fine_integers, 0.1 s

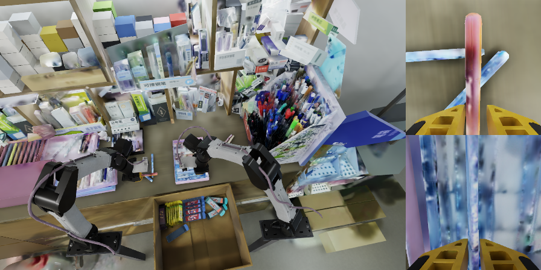R 291 -43 27, 0 20 -98, 100 6 1, 8. L 285 235 25, 1 -38 -93, -100 -1 0, 17. Camera -144 -43 997, 55 -3 -83, -7 -100 -1
29148,-4349,2746,-20515,-21893,-2170,781,28533,23503,2473,20162,-20051,4006,1732

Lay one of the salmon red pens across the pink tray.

28960,-4644,2383,-20536,-21896,-1997,92,28565,23585,2391,20176,-20028,3840,1726
